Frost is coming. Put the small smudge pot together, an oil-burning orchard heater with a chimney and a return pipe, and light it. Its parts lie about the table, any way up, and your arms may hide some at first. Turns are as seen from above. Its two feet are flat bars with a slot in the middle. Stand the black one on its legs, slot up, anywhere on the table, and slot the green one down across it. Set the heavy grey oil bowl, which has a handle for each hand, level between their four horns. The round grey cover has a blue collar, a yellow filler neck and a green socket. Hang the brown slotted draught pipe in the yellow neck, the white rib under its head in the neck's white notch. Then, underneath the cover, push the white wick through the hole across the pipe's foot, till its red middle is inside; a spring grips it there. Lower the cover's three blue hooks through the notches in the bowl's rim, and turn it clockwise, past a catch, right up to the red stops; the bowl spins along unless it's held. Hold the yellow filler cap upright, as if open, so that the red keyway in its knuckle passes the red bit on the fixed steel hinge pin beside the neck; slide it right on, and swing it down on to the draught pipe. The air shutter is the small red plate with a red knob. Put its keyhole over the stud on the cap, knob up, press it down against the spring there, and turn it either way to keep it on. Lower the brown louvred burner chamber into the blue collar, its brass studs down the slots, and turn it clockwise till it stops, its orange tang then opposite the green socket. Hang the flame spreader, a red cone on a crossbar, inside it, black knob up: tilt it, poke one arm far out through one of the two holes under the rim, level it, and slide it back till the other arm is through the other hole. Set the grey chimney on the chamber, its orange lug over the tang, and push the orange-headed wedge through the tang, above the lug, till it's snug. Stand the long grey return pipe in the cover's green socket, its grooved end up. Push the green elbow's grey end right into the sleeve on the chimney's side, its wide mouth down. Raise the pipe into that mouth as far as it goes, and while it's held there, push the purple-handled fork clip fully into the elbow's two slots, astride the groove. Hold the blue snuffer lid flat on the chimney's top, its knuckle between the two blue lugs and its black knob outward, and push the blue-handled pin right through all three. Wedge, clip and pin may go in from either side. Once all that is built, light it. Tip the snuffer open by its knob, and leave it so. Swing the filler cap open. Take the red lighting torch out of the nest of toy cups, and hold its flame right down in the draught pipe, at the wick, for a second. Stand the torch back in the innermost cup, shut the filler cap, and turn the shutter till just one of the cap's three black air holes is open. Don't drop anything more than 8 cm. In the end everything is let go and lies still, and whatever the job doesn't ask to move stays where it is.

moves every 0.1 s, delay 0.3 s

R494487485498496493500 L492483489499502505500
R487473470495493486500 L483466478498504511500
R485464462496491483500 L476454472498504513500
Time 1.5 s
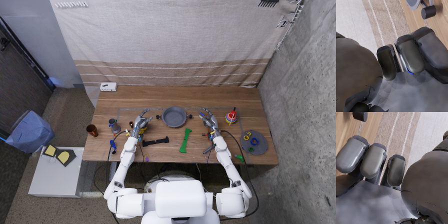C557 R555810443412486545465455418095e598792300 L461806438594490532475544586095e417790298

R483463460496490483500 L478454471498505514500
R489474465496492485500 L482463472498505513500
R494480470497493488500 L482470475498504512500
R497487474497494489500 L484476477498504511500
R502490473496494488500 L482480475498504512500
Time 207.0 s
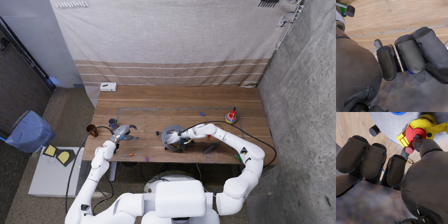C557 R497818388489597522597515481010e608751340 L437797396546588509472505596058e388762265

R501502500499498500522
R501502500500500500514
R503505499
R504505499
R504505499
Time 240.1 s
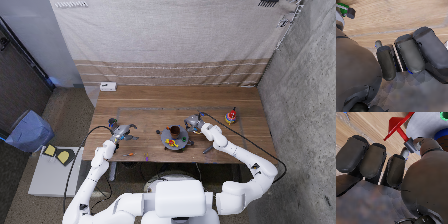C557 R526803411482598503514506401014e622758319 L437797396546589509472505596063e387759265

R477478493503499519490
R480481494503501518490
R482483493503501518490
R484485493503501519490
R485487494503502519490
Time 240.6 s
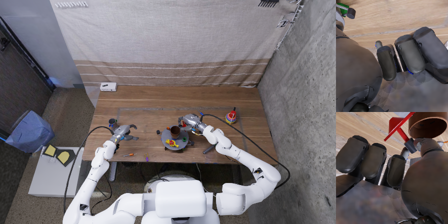C557 R513789408450586508514517403014e624760313 L437797396546589509472505596063e387759265

R489491495502504519490
R491493495502504519490
R494496496502505518490
R496498497502507518490
R498501496502508518490
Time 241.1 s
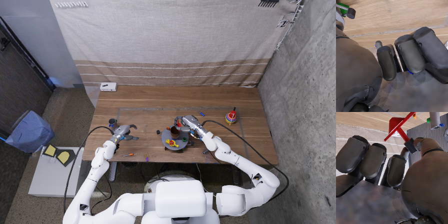C557 R506780405424563516502527404014e624766307 L437797396546589509472505596063e387759265

R500504496501509517490
R502508497501510516490
R503509497501511515490
R502514497500507510490
R500515497499503505490
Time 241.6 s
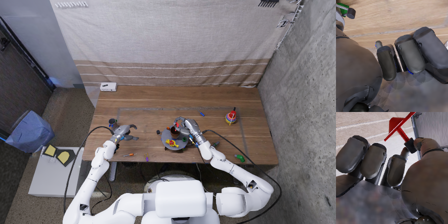C557 R505776404412535530480530407014e618777300 L437797396546589509472505596063e387759265

R500513500499502503490
R500511499500502503490
R500510499500502503490
R500511499499502502490
R499509499
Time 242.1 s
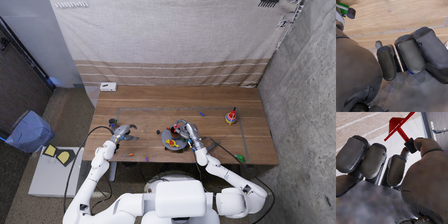C557 R506781404411523540467527410014e613784295 L437797396546589509472505596063e387759265

R499505499
R499502499
hold
hold
hold
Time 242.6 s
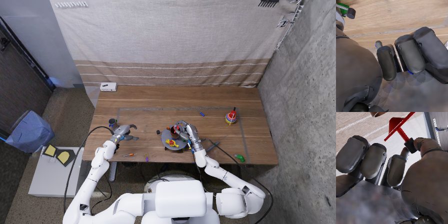C557 R507784404411521541464526410014e611786294 L437797396546589509472505596063e387759265

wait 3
R499506502500501502490
R499511503501502503490
R499513503
R500511502
R500507501
R500507501
R500506501
R500506501
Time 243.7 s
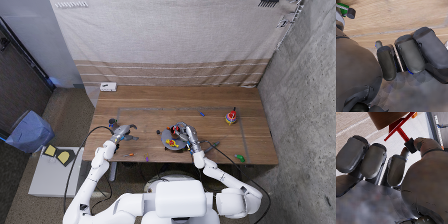C557 R506788404412518543462526411014e608788294 L437797396546589509472505596063e387759265

R500505500
R500503500
hold
hold
hold
